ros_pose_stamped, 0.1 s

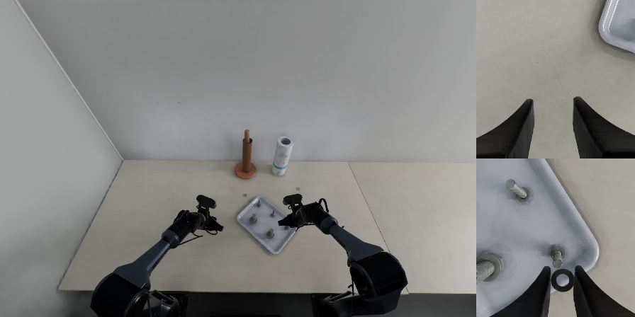R 311 -199 100, 28 7 -96, 22 -98 -1, 19. L 299 165 135, 41 -18 -89, -40 -92 0, 32. Camera -61 43 952, 66 0 -75, 0 -100 0
right_pose: {position: {x: 0.3107, y: -0.1985, z: 0.1001}, orientation: {x: -0.984, y: -0.108, z: -0.143, w: 0.019}}
right_gripper: {position: 0.0189}
left_pose: {position: {x: 0.2986, y: 0.1650, z: 0.1353}, orientation: {x: 0.953, y: -0.198, z: 0.226, w: 0.046}}
left_gripper: {position: 0.0320}

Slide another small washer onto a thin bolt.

right_pose: {position: {x: 0.3229, y: -0.1912, z: 0.0909}, orientation: {x: -0.983, y: -0.082, z: -0.162, w: 0.014}}
right_gripper: {position: 0.0156}
left_pose: {position: {x: 0.2986, y: 0.1653, z: 0.1352}, orientation: {x: 0.953, y: -0.198, z: 0.226, w: 0.046}}
left_gripper: {position: 0.0327}
